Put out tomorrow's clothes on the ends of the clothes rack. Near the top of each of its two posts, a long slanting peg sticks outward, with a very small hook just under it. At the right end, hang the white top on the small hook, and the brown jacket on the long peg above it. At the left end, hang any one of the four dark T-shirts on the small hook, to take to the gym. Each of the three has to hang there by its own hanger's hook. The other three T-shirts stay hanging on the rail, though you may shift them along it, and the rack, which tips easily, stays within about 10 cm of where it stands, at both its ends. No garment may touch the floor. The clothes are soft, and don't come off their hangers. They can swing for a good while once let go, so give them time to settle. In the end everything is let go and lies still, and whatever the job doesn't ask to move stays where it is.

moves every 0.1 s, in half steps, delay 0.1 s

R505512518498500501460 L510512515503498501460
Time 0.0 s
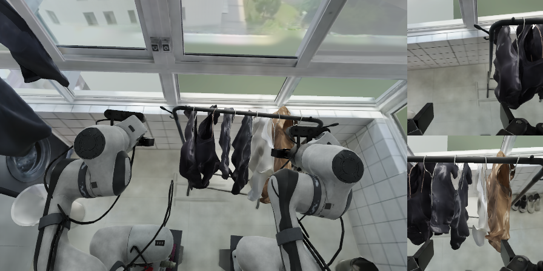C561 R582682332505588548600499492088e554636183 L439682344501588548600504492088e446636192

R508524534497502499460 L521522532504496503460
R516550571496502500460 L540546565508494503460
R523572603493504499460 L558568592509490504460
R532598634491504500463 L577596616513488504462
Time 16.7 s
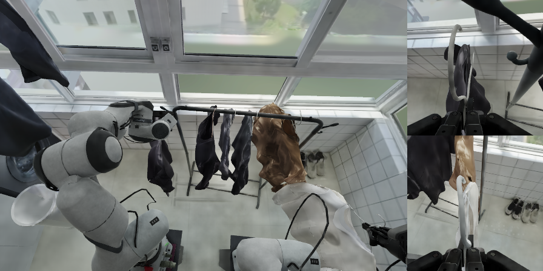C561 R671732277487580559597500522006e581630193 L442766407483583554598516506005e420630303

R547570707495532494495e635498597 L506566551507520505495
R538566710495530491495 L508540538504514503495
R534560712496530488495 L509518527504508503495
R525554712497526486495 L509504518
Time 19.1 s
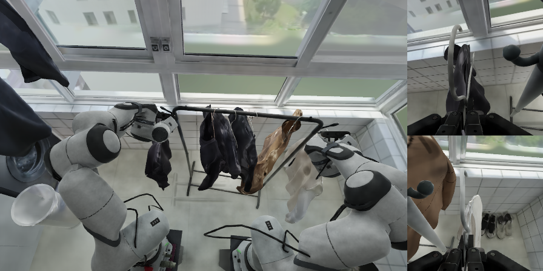C561 R673765383520579558598483490006e621642274 L442777415487580558598519496005e415641312

R497494504
R496498500
R496500497
R496500497
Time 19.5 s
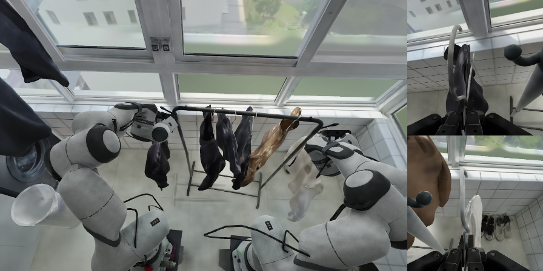C561 R673763384520579558598483490006e620642275 L442777415486580558598519496005e414641312

R496502497
R498502496
R498502496
R498502496
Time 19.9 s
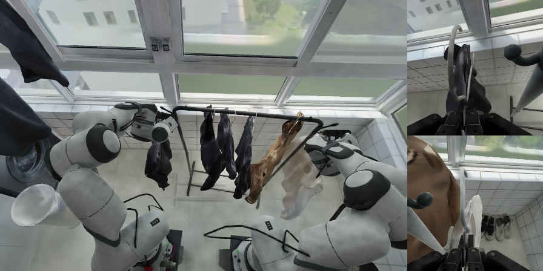C561 R673763384520579559598483490006e620642275 L442777415486580558598519496005e414641312

R498502496
R498502496
R498502496
R498502496
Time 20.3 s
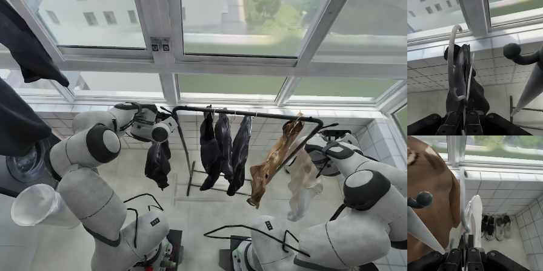C561 R673763384520579559598483489006e620642275 L442777414487580558598519496005e414641312

hold
hold
hold
hold
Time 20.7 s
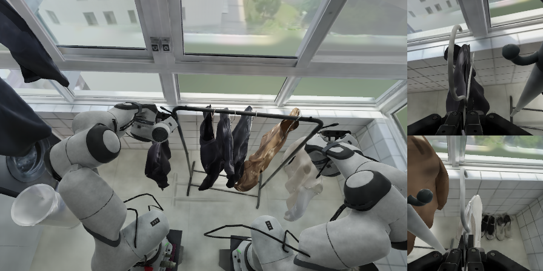C561 R673764384520579558598483489006e621642274 L442777414487580558598519496005e415641312

hold
hold
hold
hold
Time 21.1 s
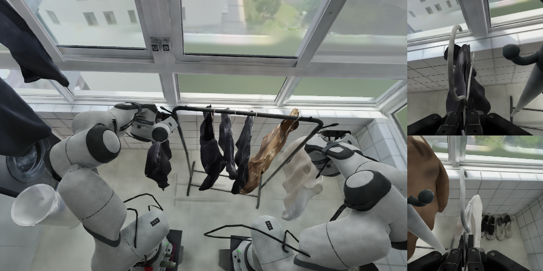C561 R673764384520579558598483489006e621642274 L442777414487580558598520496005e415641312

hold
hold
hold
hold
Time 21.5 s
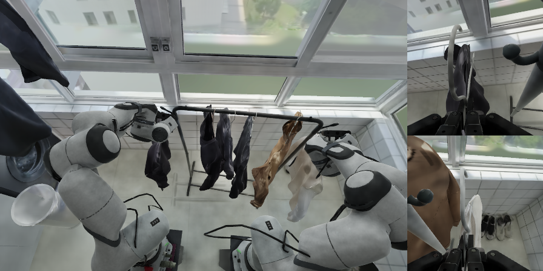C561 R673764384520579558598483489006e621642274 L442777414487580558598519496005e415641312

hold
hold
hold
hold
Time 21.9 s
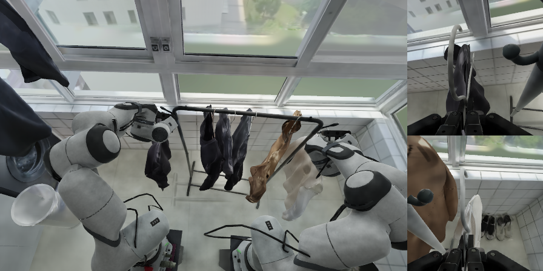C561 R673764384520579558598483489006e621642274 L442777414487580558598519496005e415641312

hold
hold
hold
hold
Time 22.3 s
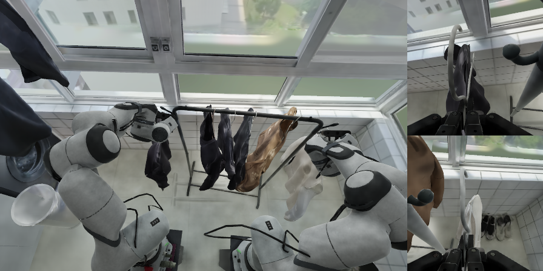C561 R673764384520579558598483490006e621642274 L442777414487580558598519496005e415641312

hold
hold
hold
hold
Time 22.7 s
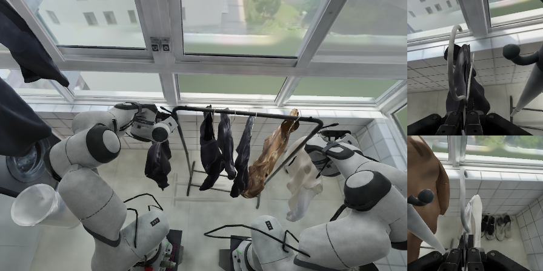C561 R673764384520579559598483490006e621642274 L442777414487580558598519496005e415641312

hold
hold
hold
hold
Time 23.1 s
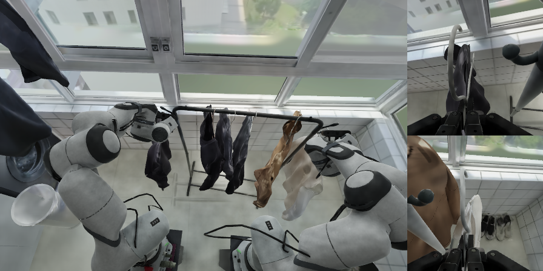C561 R673764384520579559598483490006e621642274 L442777414487580558598519496005e415641312

hold
hold
hold
hold
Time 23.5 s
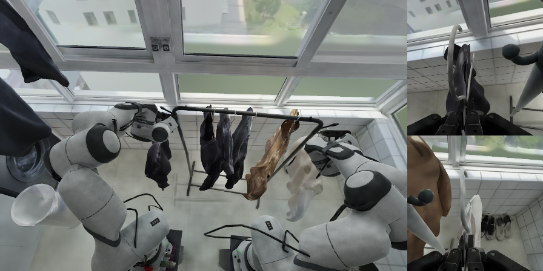C561 R673764384520579559598483490005e621642274 L442777414487580558598519496005e415641312

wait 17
R488506499 L515502499
R476512497 L530504498
R463514499 L543504496
R458512501 L546504497
R460506505 L541506497
R467502506 L531506500
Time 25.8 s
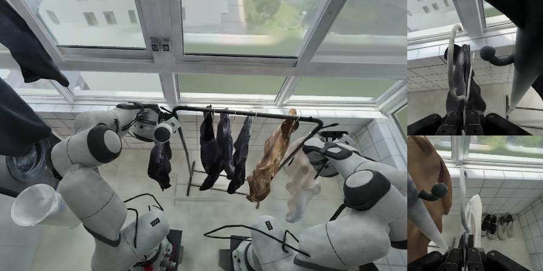C561 R669765384518579558598484491005e620642275 L448777414489581558598518494005e416641312

R472498503 L522506500
R476498501 L519506502
R478496500 L518504500
R475498499 L519504502
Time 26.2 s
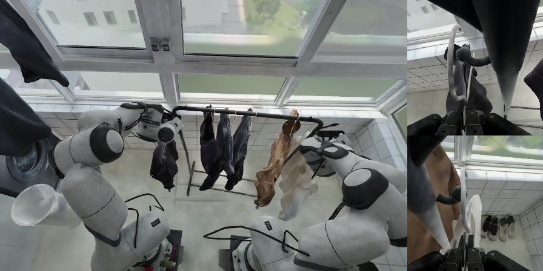C561 R666766385518579559598483491005e620642276 L452777413489581558598518494005e417641313

R472498498 L516504501
R476498497 L512504501
R479500495 L505506502
R482500491 L501504502
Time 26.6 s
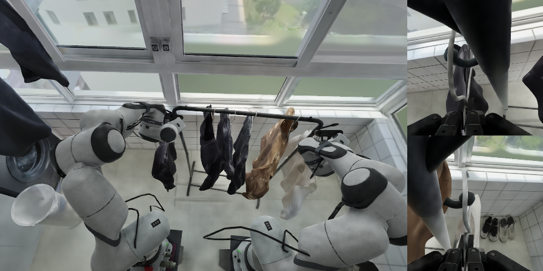C561 R665766386519578559598483491006e619642277 L454777413489581558598518494005e418641313

R484500490 L499504503
R486500489 L499504503
R484500490 L499504503
R487500491 L503504501
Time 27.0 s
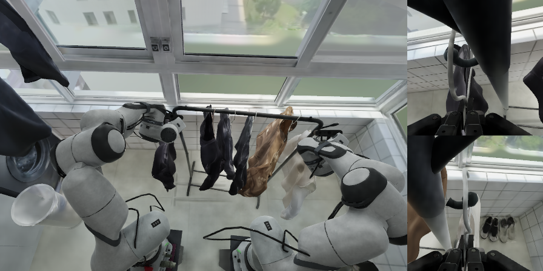C561 R664766386519578559598483491006e619642277 L454777413488581558598518494005e418641313

R489498492 L505504502
R498496492 L503502501
R507492496
R511490499
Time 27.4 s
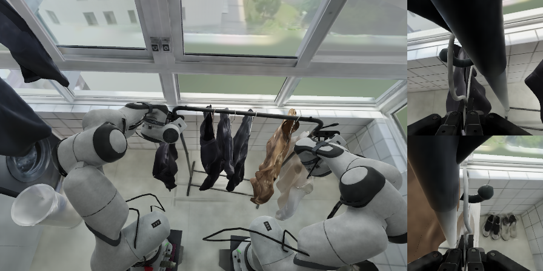C561 R662767385519579558598484490006e618641277 L454777413487580558598519496005e419641314

R510492502 L496502502
R504496503
hold
R499502503
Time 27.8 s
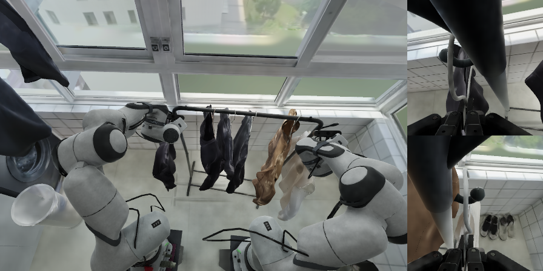C561 R663765384520579558598483490006e618640277 L454777413486580558598520496005e419641314

R499504503
R499504503
R499504503
R499504503
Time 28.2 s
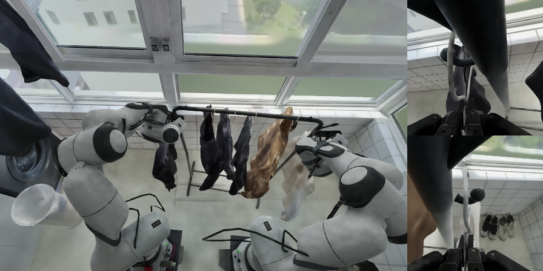C561 R663765384520579558598483490006e618640277 L454777413486580558598520496005e419641314

hold
hold
hold
hold
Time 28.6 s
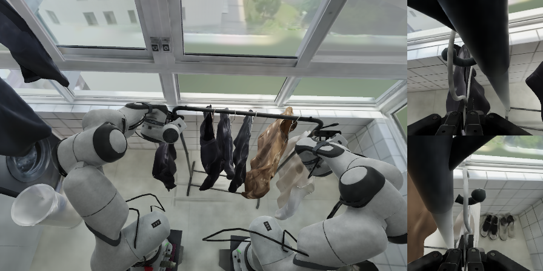C561 R663765385520579558598483490006e618640277 L454777413486580558598520496005e419641314

hold
hold
hold
hold
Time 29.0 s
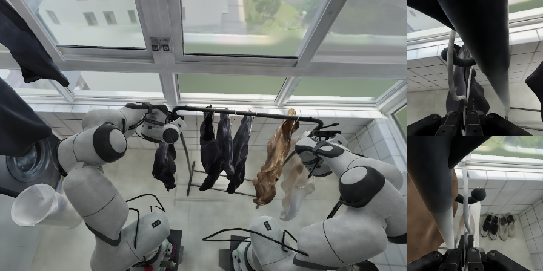C561 R663765384520579558598483490006e618640277 L454777413486580558598519496005e419641314

hold
R504498503
R504498503
R504498503
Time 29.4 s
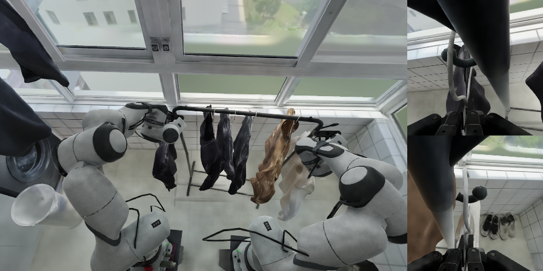C561 R663766384520579558598483490006e618641277 L454777414486580558598519496005e419641314

R504498503
R504498503
R502498504
hold
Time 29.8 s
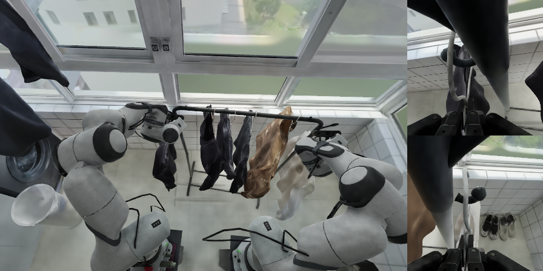C561 R663766385520579558598483490005e618641277 L454777414486580558598519496005e419641314

hold
hold
hold
hold
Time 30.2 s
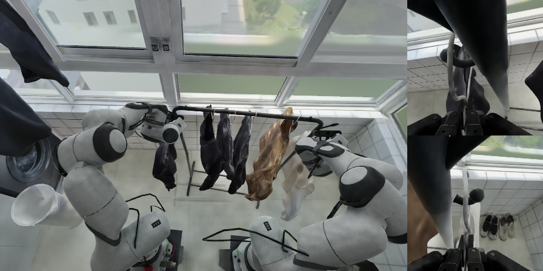C561 R663765385520579558598483489005e618641277 L454777414487580558598519496005e419641314

hold
hold
hold
hold
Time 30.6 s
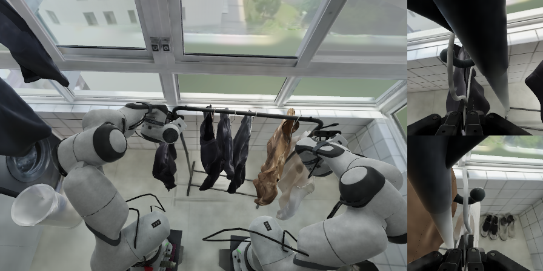C561 R663766385520579558598483489005e618641277 L454777414487580558598519496005e419641314

hold
hold
hold
hold
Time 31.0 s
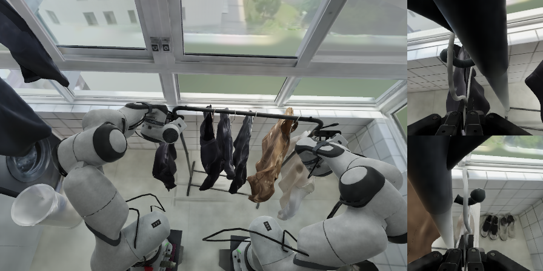C561 R663766385520579558598483489005e618641277 L454777414487580558598519496005e419641314

hold
hold
hold
hold
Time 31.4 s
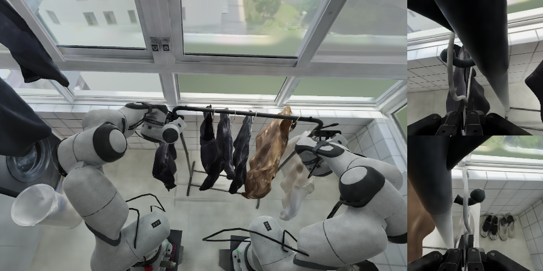C561 R663765385520579558598483490005e618641277 L454777414487580558598519496005e419641314

hold
hold
hold
hold
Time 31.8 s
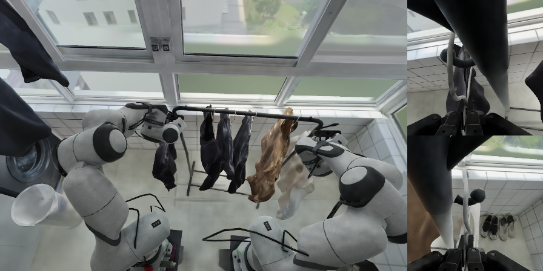C561 R663765385520579558598483490005e618641277 L454777414487580558598519496005e419641314

hold
hold
hold
hold
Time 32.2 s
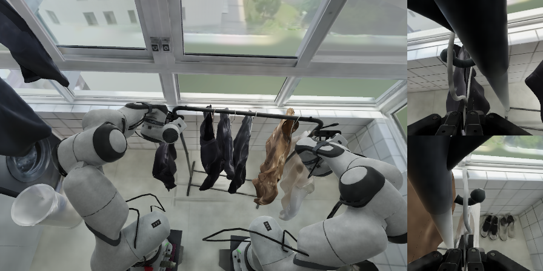C561 R663765385520579558598483490005e618641277 L454777414487580558598519496005e419641314

hold
hold
hold
hold
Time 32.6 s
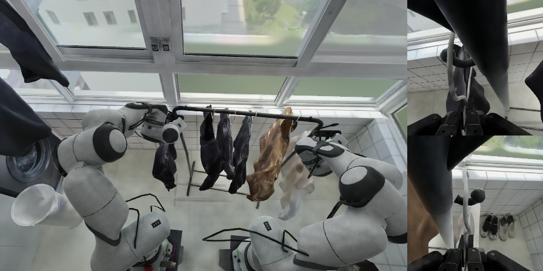C561 R663765385520579558598483490005e618641277 L454777414487580558598519496005e419641314

hold
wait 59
R500506500 L501510502
R500514500 L503518505
R500520500 L503526505
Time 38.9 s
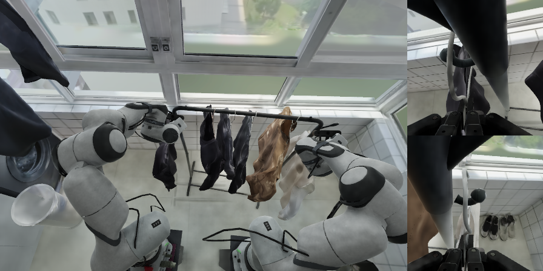C561 R663766385520579558598483490005e618641277 L454778413487580558598519496005e419641314

R502522499 L500530509
R504520500 L498528510
R508516503 L497522511
R509508504500500496514 L494514510503498501514
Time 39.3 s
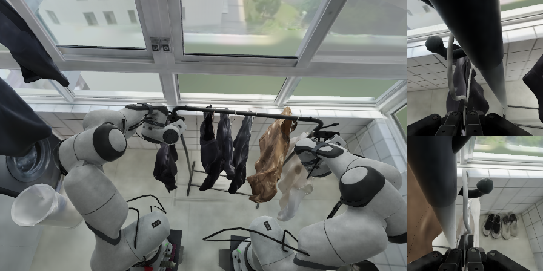C561 R662768384518579558598485490005e619642278 L455781413488581557598518495005e418643315

R512504505502500495512 L492508511503498501511
R512502505502500495511 L491504509504498503511
R509504504 L492504506
R506506504 L493506504
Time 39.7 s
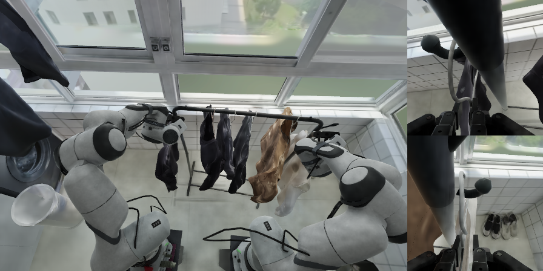C561 R662768385519579558598484490017e619642278 L455782414488581558598518494017e417645316

R505508502 L495508503
R504508503 L495508503
R503508501 L496508502
R503506501 L498506501
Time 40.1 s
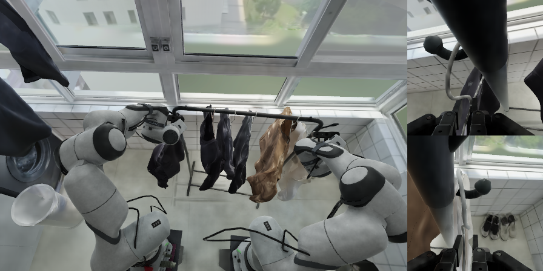C561 R663768385520579559598483490017e619643278 L454782414488580558598519495017e417645316

R503504501
hold
hold
hold
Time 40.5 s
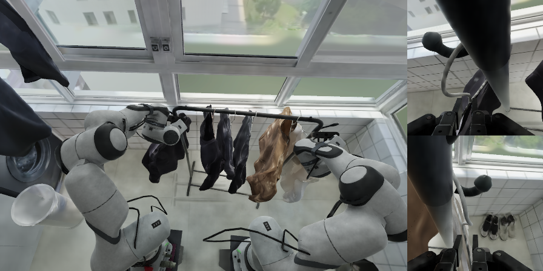C561 R663769385520579558598483490017e619644279 L454783414487580558598519496017e418645317

hold
hold
hold
R494482488 L503482487
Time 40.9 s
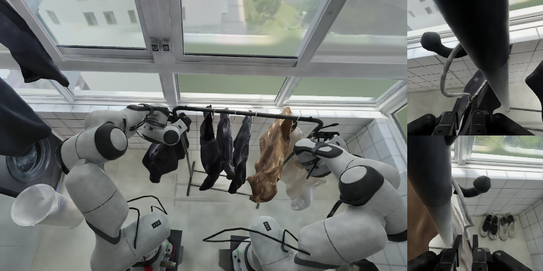C561 R663769385520579559598482490017e619643278 L454783414487580558598519496017e418645317

R489466474 L505466475
R484442456 L509440457
R477420438 L512416440
R483404428499500503513 L509398421498500501536
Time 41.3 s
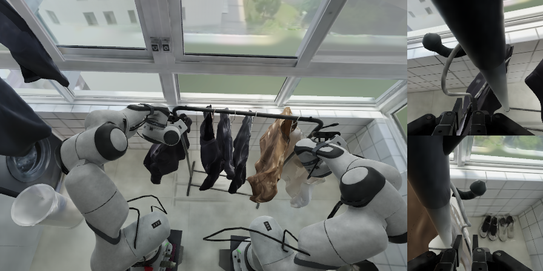C561 R664766384521578559598482489017e619642276 L455781413487580558598519496017e419643315

R489398422497500504513 L500388408498500501536
R498376429497500508510 L487386390498500501534
R500358439497502513500 L474388379498498501525
R445358458501500515500 L470404385496498502516
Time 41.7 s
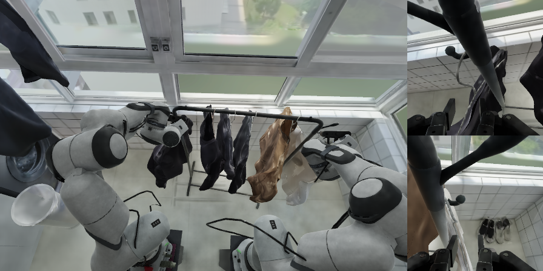C561 R666751379521576562598483488030e616633265 L457768405488580559598518495041e423631306

R389370471502500517500 L472420397496498502507
R326414493502496517500 L481446422
R292458505500494518500 L490468445
R297494516498494519500 L496484462
